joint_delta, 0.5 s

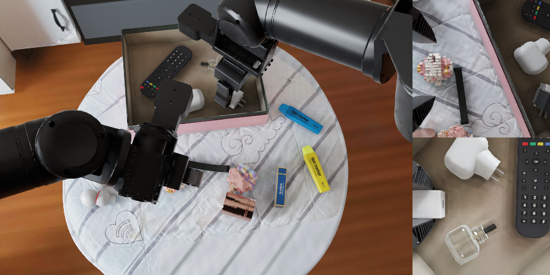R joints -93 -8 111 -51 -92 68 11, 550 -91 23, 7 6 -100, 71 -71 1, 37. L joints -88 39 -102 -113 141 35 64, 386 53 60, 23 -11 -97, -46 -89 0, 71. Camera 157 28 754, 38 -7 -92, -17 -99 0

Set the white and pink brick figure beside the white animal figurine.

R490494493491493509495517 L500502500500500500502501
